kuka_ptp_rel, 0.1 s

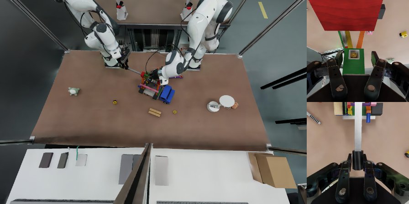R joints 47 -35 -5 -155 3 132 -24, 281 -243 284, 7 19 -98, 91 -41 -1, 24. L joints -60 14 19 -109 -58 123 -76, 389 -27 284, -26 -61 -75, 91 -40 0, 56. Camera 877 25 1053, -31 0 -95, -2 100 0

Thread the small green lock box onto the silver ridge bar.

R: GRIP(0.0)
L: GRIP(55.9)
